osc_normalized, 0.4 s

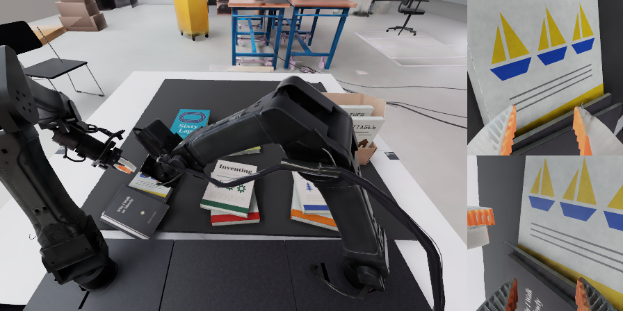R 242 226 87, 31 63 -72, -5 -74 -67, 33. L 281 312 78, 2 -66 -75, -34 -71 61, 32. Camera -132 -9 539, 72 0 -70, 0 -100 0

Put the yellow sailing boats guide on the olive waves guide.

[0.158, -0.128, -0.146, -0.133, 0.015, -0.025, -0.03, 0.190, 0.070, -0.089, 0.110, 0.033, 0.019, 0.00]
